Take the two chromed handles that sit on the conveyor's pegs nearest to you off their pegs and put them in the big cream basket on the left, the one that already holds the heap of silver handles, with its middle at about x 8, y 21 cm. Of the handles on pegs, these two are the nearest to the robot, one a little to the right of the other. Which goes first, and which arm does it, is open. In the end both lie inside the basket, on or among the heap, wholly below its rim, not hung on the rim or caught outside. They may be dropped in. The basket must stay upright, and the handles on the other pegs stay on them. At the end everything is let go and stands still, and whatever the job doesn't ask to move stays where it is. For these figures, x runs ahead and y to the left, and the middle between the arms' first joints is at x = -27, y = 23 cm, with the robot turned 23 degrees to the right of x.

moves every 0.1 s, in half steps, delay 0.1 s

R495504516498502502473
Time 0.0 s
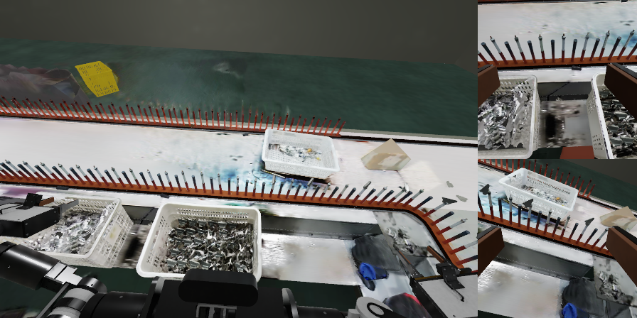C546 R627643304504538593596473507066e685666210 L361644339506560580600501492075e294650301

R489510533496504502473
R481520565492510505491
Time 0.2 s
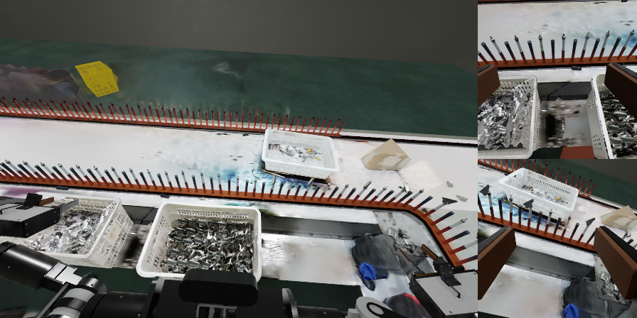C546 R626644307505539592596474506050e684663210 L361644339506560580600501492075e294650301

R471528590487516509500
R468536602481520511500
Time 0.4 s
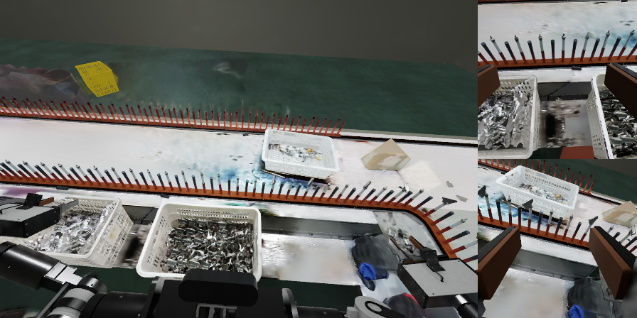C546 R623647317508543590598478502049e679651209 L361644339506560580600501492075e294650301

R466538610477524512500
R465538614475528514500
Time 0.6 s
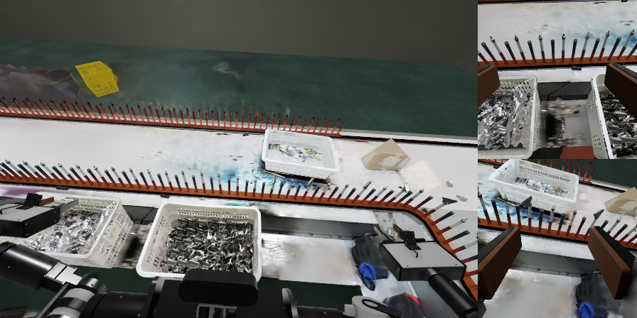C546 R618650329513550585598484494048e669634213 L361644339506560580600501492075e294650301

R465538614473530516500
R465540614473530516500
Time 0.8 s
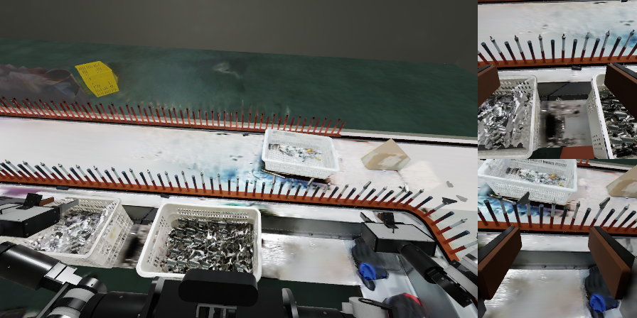C546 R614654342519560578598489484048e658616223 L361644339506560580600501492075e294650301

R465542614473530518500
R465544612471530518500
